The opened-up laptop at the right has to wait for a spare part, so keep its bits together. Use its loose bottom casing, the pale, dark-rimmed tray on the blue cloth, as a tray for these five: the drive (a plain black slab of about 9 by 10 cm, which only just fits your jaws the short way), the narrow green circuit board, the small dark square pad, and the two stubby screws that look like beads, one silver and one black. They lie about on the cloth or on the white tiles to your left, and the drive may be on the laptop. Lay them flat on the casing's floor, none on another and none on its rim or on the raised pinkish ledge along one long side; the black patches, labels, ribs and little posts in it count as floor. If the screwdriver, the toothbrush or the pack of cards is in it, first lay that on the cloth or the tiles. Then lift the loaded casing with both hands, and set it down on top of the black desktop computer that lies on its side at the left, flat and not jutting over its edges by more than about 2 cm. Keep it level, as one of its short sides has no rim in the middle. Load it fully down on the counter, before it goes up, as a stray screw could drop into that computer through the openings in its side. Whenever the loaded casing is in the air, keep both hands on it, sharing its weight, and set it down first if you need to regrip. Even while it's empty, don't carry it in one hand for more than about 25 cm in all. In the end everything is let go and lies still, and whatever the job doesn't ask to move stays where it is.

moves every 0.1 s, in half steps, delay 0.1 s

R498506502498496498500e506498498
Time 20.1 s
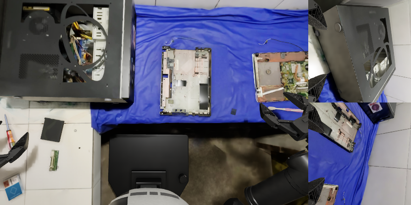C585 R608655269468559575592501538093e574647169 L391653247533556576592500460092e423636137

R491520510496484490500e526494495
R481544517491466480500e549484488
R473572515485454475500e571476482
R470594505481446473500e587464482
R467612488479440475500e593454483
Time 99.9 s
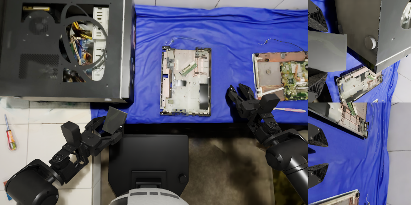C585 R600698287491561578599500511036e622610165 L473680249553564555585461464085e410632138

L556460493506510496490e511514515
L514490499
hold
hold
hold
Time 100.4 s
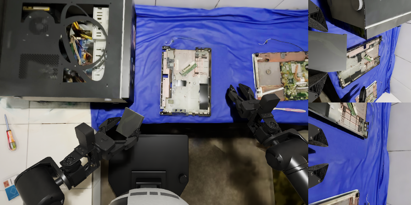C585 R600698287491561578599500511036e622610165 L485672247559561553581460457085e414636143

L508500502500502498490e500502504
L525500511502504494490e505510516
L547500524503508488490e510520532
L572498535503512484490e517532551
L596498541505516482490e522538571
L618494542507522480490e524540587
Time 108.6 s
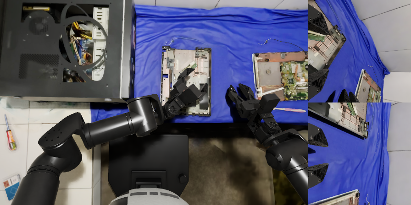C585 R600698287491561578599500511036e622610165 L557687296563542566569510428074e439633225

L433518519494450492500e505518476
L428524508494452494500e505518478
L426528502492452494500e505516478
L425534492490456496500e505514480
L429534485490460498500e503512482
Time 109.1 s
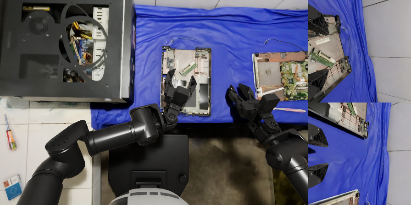C585 R600698287491561578599500511036e622610165 L538691301531543585594501465074e440637220

L433532481490464500500e503512482
L443530479490470502500e503510484
L453526480492476500500e501508488
L465518486494482500500e502506492
L479514489496490502500e500504494
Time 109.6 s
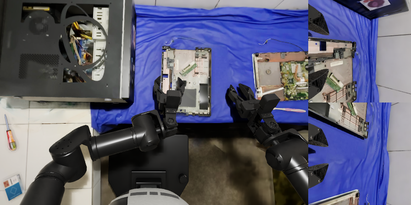C585 R600698287491561578599500511036e622610165 L523697298506549587600500493074e441639217

L494508494e500502496
L498504498
L498502498
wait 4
R494500504e500502504
R479502511504504500500e496508510
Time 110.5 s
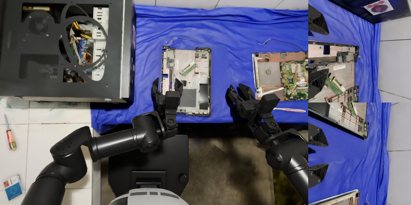C585 R600698287491561578599500511036e622610165 L522698297504550586600500496074e441639216

R459506518508508500500e491520518
R435508521508510502500e487528527
R419504522510510502500e484532535
R413498522512510503500e482530539
R415498516510510504500e482528541
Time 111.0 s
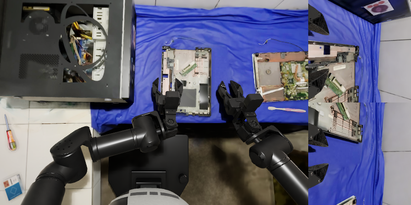C585 R589699292499555583600499502036e620615171 L521698297504550586600500496074e441640216

R424496512508510502500e484522541
R438494507506506502500e488516535
R458496504e491510520
R482498503e496504508
R494498502
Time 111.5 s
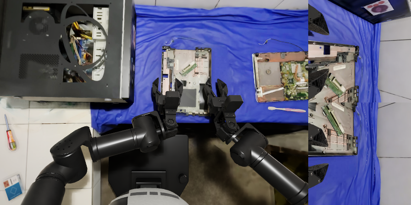C585 R576698294504551586600500495036e616619178 L521698297504550586600500496074e441640216

hold
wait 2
R496508502502502500500 L500508500
R496516504 L500516500
R498522502 L500520498
R500518504 L502518498
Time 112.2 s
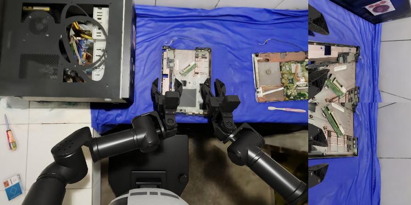C585 R574700294505550586600500495036e615621178 L521700297503550586600500496074e441640215

R498518504 L502514500
R498514504 L502512500
R500512502 L502510500
R500512502 L502510500
R502514500 L502510500
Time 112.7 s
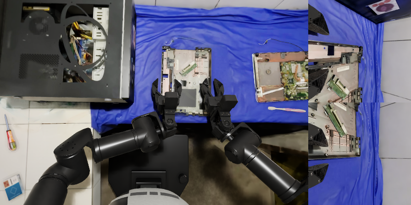C585 R574704295505550586600500495036e613624179 L521703297503550586600500496074e443640214

R502512500 L502510500
R502510500 L502510498
R500508500 L502508498
R500508502 L502508500
R500508502 L502506500
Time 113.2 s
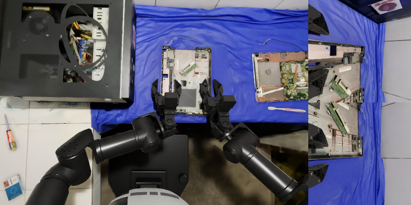C585 R574706295505550586600500495036e611625179 L521705297503550586600500496074e444641214

R500508500 L502506500
R500508500 L502508500
R502510500 L502508500
R502510502 L502508498
R502508502 L502506498
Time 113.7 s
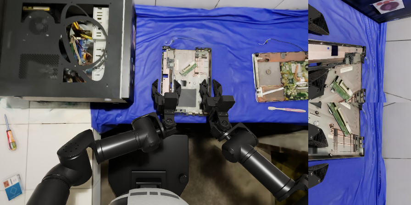C585 R574708295505550586600500495036e610627179 L521707297503550586600500496074e445641213

R500508500 L502508498
R500510498 L502506500
R500510498 L502504500
R502510496
R502508494
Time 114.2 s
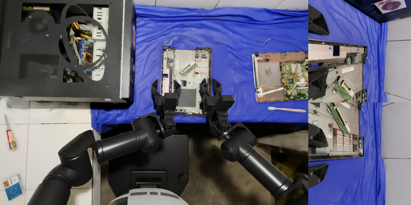C585 R574708296505549587600500495036e610627179 L521708297503550586600501496074e445641213

R502508494
R502508494
R502508494
R502508494
R502508494
R502508494
R502508494
R502508494
R502508494
R502508494
R502506496
R502506496
R502506496
R502508496
R502506496
R507502490498500500492 L500500500500500500492
R511498485498500500492 L500500500500500500492
R513496485498500500493 L500500500500500500493
R508496492
R504496498500502500470 L500500500500500500460
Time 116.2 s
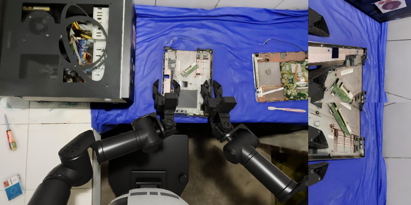C585 R575708294504550586600500495030e611626178 L521708297504550586600500496066e445641213

R502496502500502500471 L500500500500500500460
R502496502502502500479 L496500500500500500460
R498496502 L496502502500500500460
R498498502500500500495 L496502502500500500460
R498498502500500500495 L496502502500500500460
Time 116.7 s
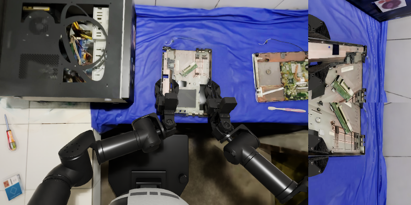C585 R576708293505550586600500494005e612625178 L522708297504550586600500495050e445641213

R498492502 L496496502
R498488502 L496492502
R498476504 L496480502
R500464506 L498468504
R500456510 L498462508
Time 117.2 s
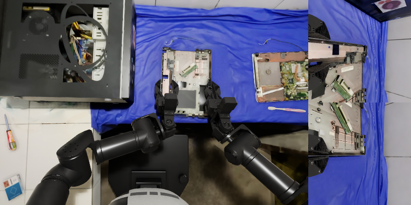C585 R576707292505552585600500494005e613624178 L522706296504551586600500495050e444641213

R500454510 L498460510
R500466510 L498470508
R501476512 L498482510
R500486510 L498490508
R500486510 L498492508
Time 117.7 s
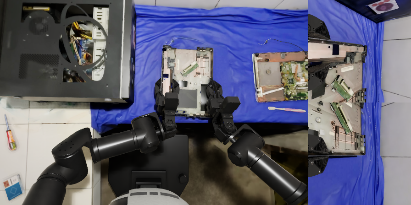C585 R576702292505552585600500494005e615621178 L522702296504551586600500495050e441640215

R500486510 L498492508
R500486510 L498492508
R500486510 L498490508
R500486510 L498490508
R500490506 L498494506
R500492504 L500496504
R500494504 L498496504
R500494504 L498498504
R500496504 L498498504
R500496504 L498498504
R500496504 L498498504
R500496504 L498498504
R500496504 L498498504
R500496502
hold
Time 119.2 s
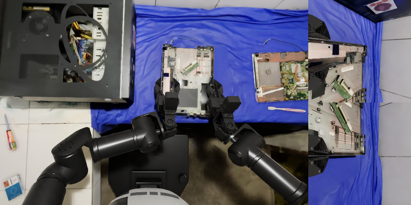C585 R576701293505551586600500494005e615621178 L522701296505550586600500495050e441640215

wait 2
R496486502 L496488500
R494476502 L494476500
R492468502 L492470502
R492470502 L492470502
R492470502 L492470502
R494478502 L494480500
